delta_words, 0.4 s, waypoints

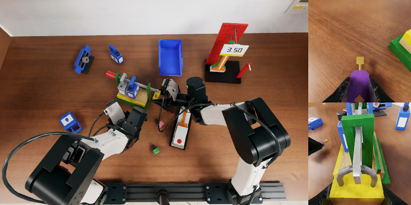R 3 719 316, -89 35 30, 35 9 93, 44. L -178 761 247, -49 62 62, 80 4 60, 21. Camera 790, -1 93 37, 100 1 0

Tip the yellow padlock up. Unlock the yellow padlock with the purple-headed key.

R right 5 up 21 near 2 tipnear 21 cw 1 tipleft 6 close 13 L right 38 up 58 near 6 tipaway 3 cw 6 tipright 31 close 13
